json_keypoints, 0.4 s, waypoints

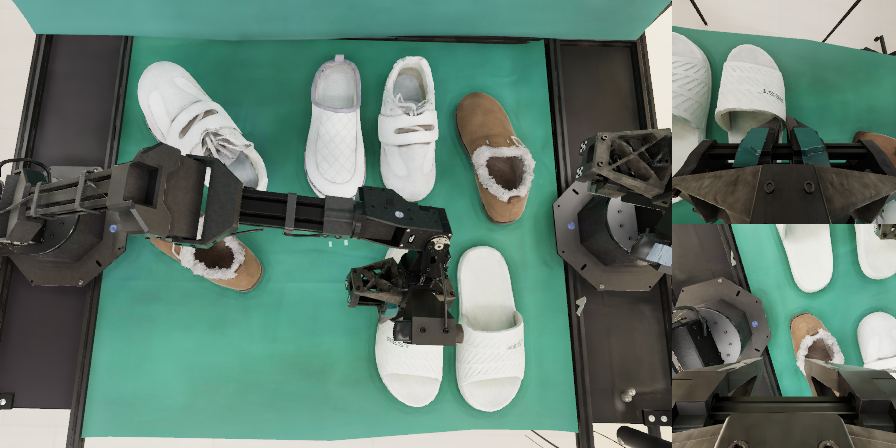R 1 -324 249, 1 1 -100, 25 97 1, 37. L -151 -68 60, -54 23 -81, 3 97 25, 6. Camera -149 10 767, 21 0 -98, 1 -100 0
{"right": {"points": [0.8, -325.6, 369.4, -5.6, -351.6, 249.0, 8.4, -296.3, 249.9]}, "left": {"points": [-86.5, -95.4, 157.7, -150.7, -55.6, 63.6, -151.5, -80.6, 57.1]}}

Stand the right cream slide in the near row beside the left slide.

{"right": {"points": [0.8, -325.6, 369.5, -5.7, -352.1, 249.1, 8.5, -295.8, 249.9]}, "left": {"points": [-85.0, -98.7, 141.2, -153.7, -62.2, 49.3, -154.9, -81.6, 44.6]}}
